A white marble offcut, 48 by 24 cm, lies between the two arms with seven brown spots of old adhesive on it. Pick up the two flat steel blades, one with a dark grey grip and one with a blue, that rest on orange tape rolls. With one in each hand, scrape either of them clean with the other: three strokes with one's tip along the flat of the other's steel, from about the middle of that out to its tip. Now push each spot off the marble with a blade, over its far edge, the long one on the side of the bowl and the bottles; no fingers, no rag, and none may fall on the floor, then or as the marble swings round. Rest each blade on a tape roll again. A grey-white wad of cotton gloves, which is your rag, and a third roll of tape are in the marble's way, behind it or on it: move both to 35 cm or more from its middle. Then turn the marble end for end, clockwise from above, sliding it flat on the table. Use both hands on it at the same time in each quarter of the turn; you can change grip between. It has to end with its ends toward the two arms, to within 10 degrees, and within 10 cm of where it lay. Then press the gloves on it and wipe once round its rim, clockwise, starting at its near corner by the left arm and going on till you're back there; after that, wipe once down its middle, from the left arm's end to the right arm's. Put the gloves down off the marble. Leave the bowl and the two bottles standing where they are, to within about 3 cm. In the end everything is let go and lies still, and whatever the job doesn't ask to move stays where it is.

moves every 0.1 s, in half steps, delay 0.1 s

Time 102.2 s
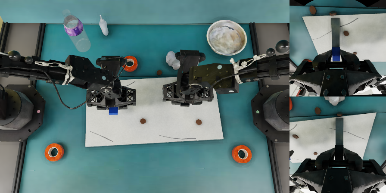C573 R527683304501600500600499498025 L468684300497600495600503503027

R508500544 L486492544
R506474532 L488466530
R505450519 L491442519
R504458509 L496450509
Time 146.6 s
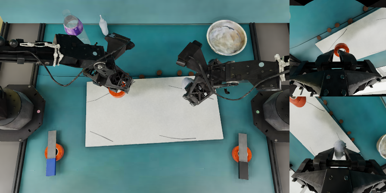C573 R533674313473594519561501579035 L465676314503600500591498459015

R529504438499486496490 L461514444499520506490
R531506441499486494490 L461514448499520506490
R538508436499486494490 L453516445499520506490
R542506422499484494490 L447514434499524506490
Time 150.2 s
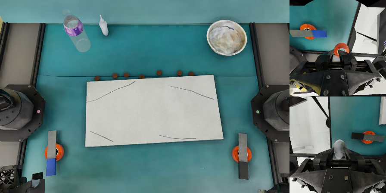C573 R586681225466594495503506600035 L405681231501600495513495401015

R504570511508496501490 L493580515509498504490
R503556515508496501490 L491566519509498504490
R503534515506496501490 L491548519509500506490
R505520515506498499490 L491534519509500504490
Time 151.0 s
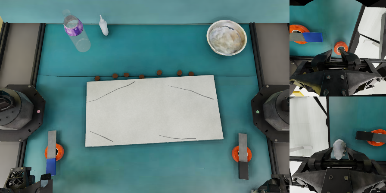C573 R586692225466594495502506600058 L405692230502600495514495401032

R504508513 L493518517508500503500
R503504509 L496510511
R501504504 L497506508
R500472500 L500490502
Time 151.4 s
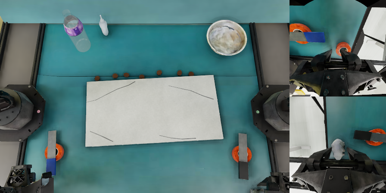C573 R587693226466594497502504600060 L404694232500600499514499401032

R501442496 L500474500
R490406498 L505450497
R481388503492500499500 L510432492
R462420522489504496500 L523438496500502500500
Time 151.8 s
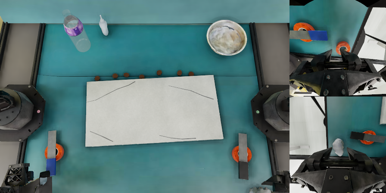C573 R587684228466594499500501600060 L403690234499600501514501401032

R444460541489506494500 L538452505502504498500
R436486551489508492500 L547464510502504498500
R437496558491506492500 L552474514502506498507
R437498558489506492500 L554480516502506498507
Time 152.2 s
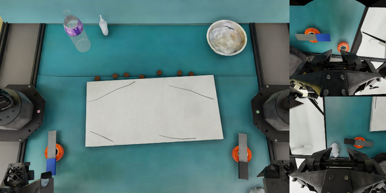C573 R579676235470595494501506600060 L408684236498600504510504401034

R439500558489506492500 L558484519505506497500
R459500537492508497500 L541488509
R461502538492506497500 L539490509502502498500
R456502543493502495500 L545492512504506499500
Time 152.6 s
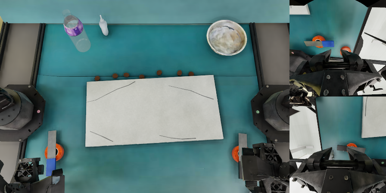C573 R570677244474596491503510599060 L415682239499600507506508400039

R439500558491506494500 L555492520506506499500
R441502567491510492500 L555492522506506499507
R445502567489510492500 L555490522504504499507
R447502568489508492500 L555490524504506499500
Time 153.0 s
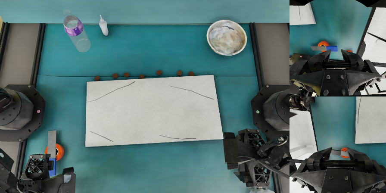C573 R562677255478597488503513599060 L422682244498599512502512401043

R464500544491508496500 L540492515
R469500545492508497500 L540492517504504499500
R468500553493504495500 L543492522506506499500
R460502574491508492500 L552490528507504497500
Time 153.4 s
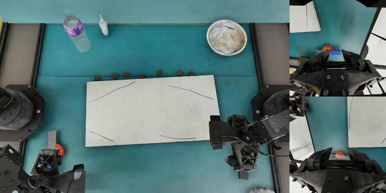C573 R556678264481597484504517598060 L427682248498599516498515401045

R461500580489510492500 L551490532507504497507
R461496578489510494500 L551490532506506499507
R463494579491508494500 L551490532506506499500
R470494552494508499500 L537490521
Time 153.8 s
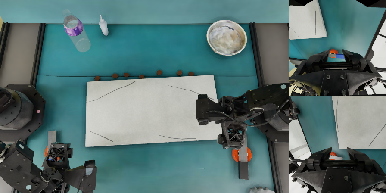C573 R552679278488597480508521597060 L434682253498598521493520402051

R476494553494506499500 L535490522502504498510
R480496564492504497500 L539490529504506499510
R479496584492508497500 L546490537506504499505
R479494561494508499500 L536490527
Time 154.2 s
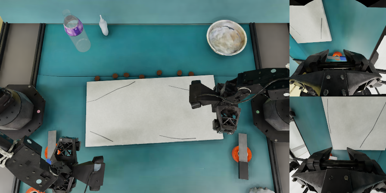C573 R551680288492597477510524597060 L439681258497597524489524403060

R485494558494506499500 L534490524504504499500
R486492567494504499500 L537490529506506499500
R488496587494508497500 L544490536506506499500
R489494563496508499500 L534490524
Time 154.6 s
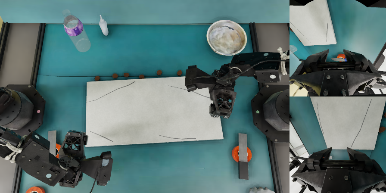C573 R551680299495596474513527596060 L443681263497596528485527405060

R489494563496506499500 L533496522503502496500
R489496571496502497500 L532500524503504496500
R492496590494504497500 L537504529504504499500
R492494566498506500500 L531500522
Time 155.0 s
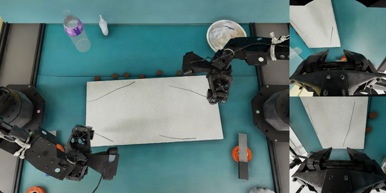C573 R551681310498596471515529595060 L447682268497595531482530406060

R493498564498506500500 L522508512
R491502572496502497500 L517514505
R495504584496504497500 L515518505
R495500564 L513510506
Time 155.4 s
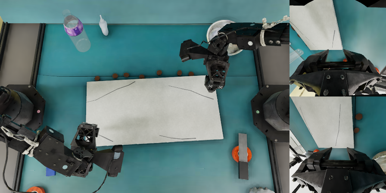C573 R551682320502595468517531594060 L449685270497595532481531407060

R492512535 L508514510
R491526517500502502500 L506518509
R491532515 L505520507
R492524513 L505514505
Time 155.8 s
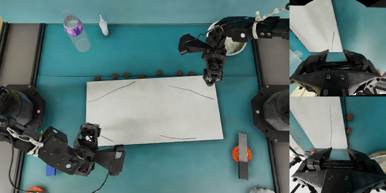C573 R552686326503594467519532593060 L450688271497595532481531407060

R492520509 L505510507
R497516506 L507508507
R497514506 L507508507
R499514504 L505506507
